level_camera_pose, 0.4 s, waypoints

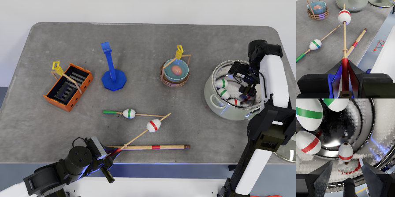R 442 734 420, 31 95 -1, 57 -18 80, 57. L -96 721 157, 64 61 47, 59 0 -81, 13. Camera 852, 2 89 45, 100 -2 0
R610684355531595499557482580057 L476680289564561547559500419013

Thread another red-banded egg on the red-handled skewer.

R612689354531595499557482580051 L476680289564561547559500419000
